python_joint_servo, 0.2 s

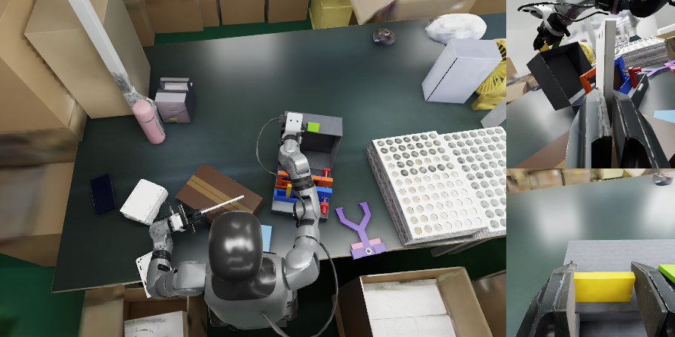R joints -73 -25 5 27 45 47 -36, 507 -181 259, 93 -21 -31, -22 -98 0, 40. L joints -9 44 -9 18 -55 -44 -80, 231 130 166, 24 -94 25, -88 -32 -34, 6. Camera -131 -30 1120, 47 0 -88, -5 -100 -2
right.servo_j([-1.268, -0.443, 0.080, 0.474, 0.779, 0.819, -0.631])
right.gripper.move(0.040)
left.servo_j([-0.157, 0.776, -0.149, 0.309, -0.956, -0.768, -1.393])
left.gripper.move(0.006)

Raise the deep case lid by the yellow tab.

right.servo_j([-1.269, -0.447, 0.079, 0.476, 0.779, 0.828, -0.621])
right.gripper.move(0.056)
left.gripper.move(0.000)
